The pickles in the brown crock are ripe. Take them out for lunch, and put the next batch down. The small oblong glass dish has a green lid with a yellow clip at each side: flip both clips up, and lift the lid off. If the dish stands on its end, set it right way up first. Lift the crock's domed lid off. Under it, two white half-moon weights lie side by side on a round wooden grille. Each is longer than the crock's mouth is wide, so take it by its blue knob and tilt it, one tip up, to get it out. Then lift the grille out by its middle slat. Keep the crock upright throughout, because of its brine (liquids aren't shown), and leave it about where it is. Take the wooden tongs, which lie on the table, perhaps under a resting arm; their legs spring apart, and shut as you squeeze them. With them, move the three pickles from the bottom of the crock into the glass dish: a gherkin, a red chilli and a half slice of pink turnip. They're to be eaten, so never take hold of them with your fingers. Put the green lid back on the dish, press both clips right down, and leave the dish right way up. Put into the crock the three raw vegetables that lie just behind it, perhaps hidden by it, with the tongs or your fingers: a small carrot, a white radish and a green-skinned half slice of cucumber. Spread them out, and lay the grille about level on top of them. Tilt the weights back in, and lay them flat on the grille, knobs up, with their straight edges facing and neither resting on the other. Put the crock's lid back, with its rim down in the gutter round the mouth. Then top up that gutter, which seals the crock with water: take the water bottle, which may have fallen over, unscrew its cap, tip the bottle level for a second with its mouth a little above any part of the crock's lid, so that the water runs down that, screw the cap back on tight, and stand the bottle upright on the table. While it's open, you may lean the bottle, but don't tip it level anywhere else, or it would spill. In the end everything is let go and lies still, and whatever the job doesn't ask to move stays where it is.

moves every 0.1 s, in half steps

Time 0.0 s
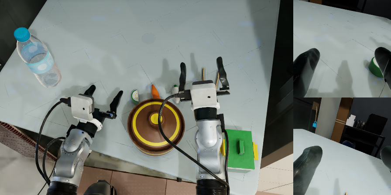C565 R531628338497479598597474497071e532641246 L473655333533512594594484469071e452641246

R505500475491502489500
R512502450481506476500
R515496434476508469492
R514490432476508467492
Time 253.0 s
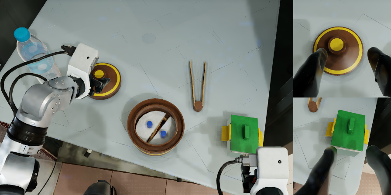C565 R558642285512561578599486496034e563615209 L468645339527569567590506457052e439620273

L485508510506486495500
L487510510503486494500
L487508510503486494500
L487510510503486494500
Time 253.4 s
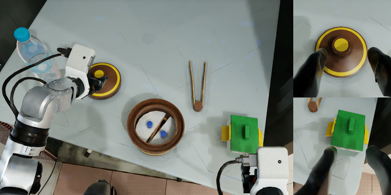C565 R558642285512561578599486496034e563615209 L466647341525568569594501465052e440622272

L489510507504488496500
L491504505504492500500
L494500501
L496498500
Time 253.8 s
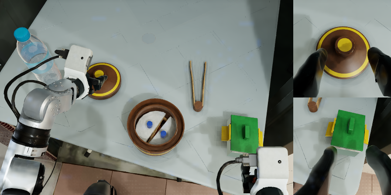C565 R558642285512561578599486496034e563615209 L465648341523567571595500469052e441623271

hold
hold
hold
hold
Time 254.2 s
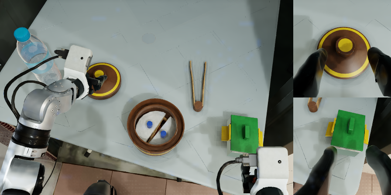C565 R558642285512561578599486496034e563615209 L465648341523566571595501469052e441623271

hold
hold
hold
L503520510
L504536520
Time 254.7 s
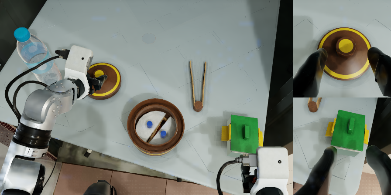C565 R558642285512561578599486496034e563615209 L465650342522566572595501470052e441623271

L505542524
L507532523
L508524519
L508520515
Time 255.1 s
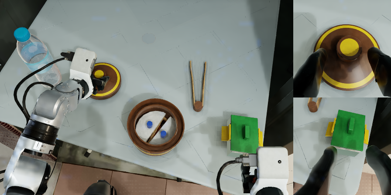C565 R558642285512561578599486496034e563615209 L465656345521567571595501470052e443623272

L508516513
L506512513
L505512511
L507508509
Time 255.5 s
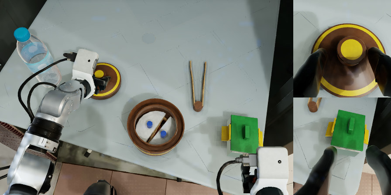C565 R558642285512561578599486496034e563615209 L466659347521567571595501470052e445622273

L507506507
L507506509
L507502507502502500460
L507500505502502500460
